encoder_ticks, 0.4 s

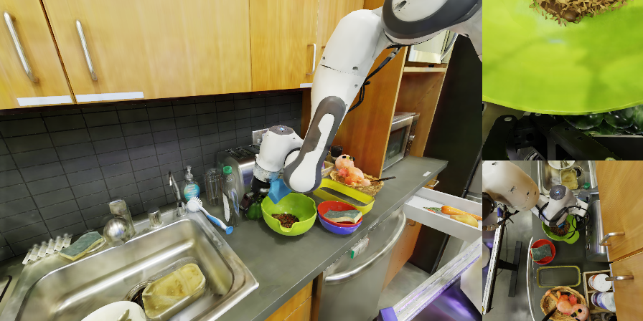R joints 29 33 -5 -127 -26 181 30, 557 283 195, 35 13 -93, -35 94 0, 86. Camera -16 584 630, 85 -39 -35, -44 -90 -6
2373,2420,1990,607,1750,4113,2388,86

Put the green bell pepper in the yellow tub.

2373,2420,1989,607,1750,4113,2385,47
